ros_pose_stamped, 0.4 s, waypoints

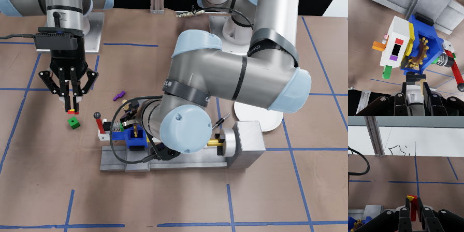R 553 -196 273, 76 1 -65, 3 -100 1, 16. L 530 -38 219, -56 -32 -76, 46 -89 4, 29. Camera 869 17 792, -49 6 -87, 2 100 5
right_pose: {position: {x: 0.5533, y: -0.1960, z: 0.2731}, orientation: {x: -0.909, y: -0.014, z: -0.417, w: 0.001}}
right_gripper: {position: 0.0159}
left_pose: {position: {x: 0.5299, y: -0.0382, z: 0.2192}, orientation: {x: 0.914, y: 0.217, z: -0.329, w: 0.098}}
left_gripper: {position: 0.0287}

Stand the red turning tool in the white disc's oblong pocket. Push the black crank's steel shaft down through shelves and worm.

right_pose: {position: {x: 0.5724, y: -0.0285, z: 0.2470}, orientation: {x: -0.911, y: -0.014, z: -0.412, w: 0.000}}
right_gripper: {position: 0.0000}
left_pose: {position: {x: 0.6065, y: 0.0872, z: 0.2394}, orientation: {x: 0.957, y: 0.049, z: -0.256, w: 0.128}}
left_gripper: {position: 0.0280}
